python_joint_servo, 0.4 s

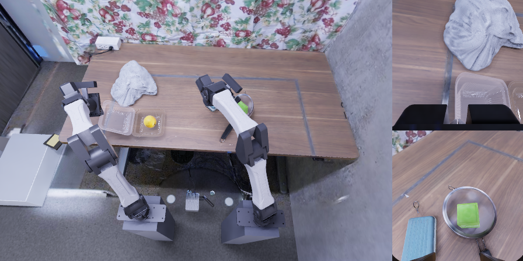R joints 29 130 124 -68 49 75, 475 -97 135, 53 -57 -63, -77 -63 -8, 66. L joints 36 115 97 -40 24 24, 415 483 113, 63 -5 -77, 5 -99 10, 1. Camera -140 24 981, 49 1 -87, 4 -100 1
right.servo_j([0.514, 2.269, 2.169, -1.189, 0.862, 1.313])
right.gripper.move(0.066)
left.servo_j([0.628, 1.999, 1.694, -0.701, 0.422, 0.413])
left.gripper.move(0.001)

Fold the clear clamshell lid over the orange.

right.servo_j([0.512, 2.264, 2.150, -1.200, 0.899, 1.331])
left.servo_j([0.414, 1.768, 1.524, -0.552, -0.003, 0.485])
left.gripper.move(0.000)
